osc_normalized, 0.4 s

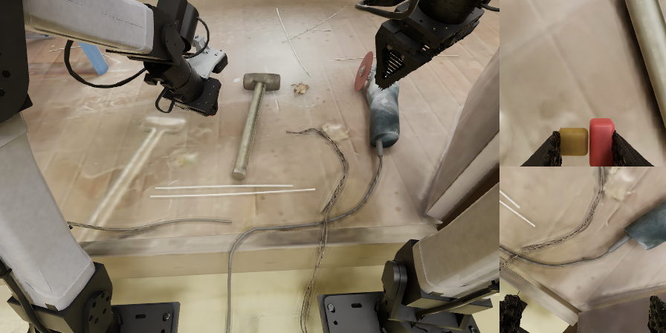R 282 -234 244, 16 12 -98, 60 -80 0, 79. L 416 73 82, 43 -23 -87, -49 -87 -1, 31. Camera -78 -10 483, 63 0 -78, -4 -100 -3

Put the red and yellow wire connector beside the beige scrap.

[0.000, 0.000, 0.000, 0.000, 0.000, 0.000, -0.70, 0.099, -0.275, -0.006, -0.043, -0.040, -0.044, 1.00]
